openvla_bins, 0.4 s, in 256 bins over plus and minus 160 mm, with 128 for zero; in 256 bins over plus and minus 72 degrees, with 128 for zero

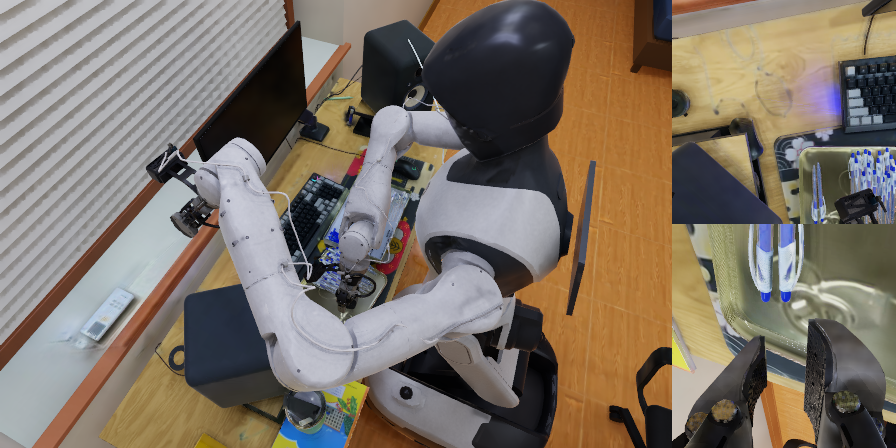R 21 241 1134, -17 82 54, 42 -44 79, 19. L -291 -34 860, -48 20 85, 55 -70 47, 120. Camera 1132, -1 -56 -83

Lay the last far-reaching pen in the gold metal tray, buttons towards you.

119 85 151 137 110 110 43 128 128 128 128 128 128 255
